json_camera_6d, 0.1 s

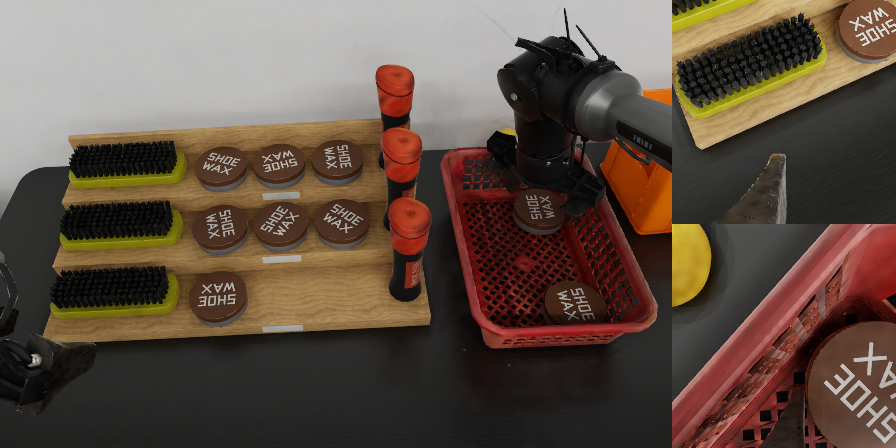R 260 -33 711, 29 47 83, 68 51 -53, 75. L -246 95 471, 30 7 95, 91 28 -31, 82. Camera 569, -4 -66 -75
{"right": {"position": [0.260, -0.033, 0.711], "rotation": [0.673, -0.720, 0.168, 0.679, 0.513, -0.525], "gripper": 0.075}, "left": {"position": [-0.246, 0.095, 0.471], "rotation": [0.292, -0.956, -0.020, 0.907, 0.284, -0.311], "gripper": 0.082}}

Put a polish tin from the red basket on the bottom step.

{"right": {"position": [0.261, -0.031, 0.715], "rotation": [0.667, -0.727, 0.165, 0.686, 0.513, -0.516], "gripper": 0.075}, "left": {"position": [-0.246, 0.095, 0.471], "rotation": [0.292, -0.956, -0.020, 0.907, 0.284, -0.311], "gripper": 0.083}}
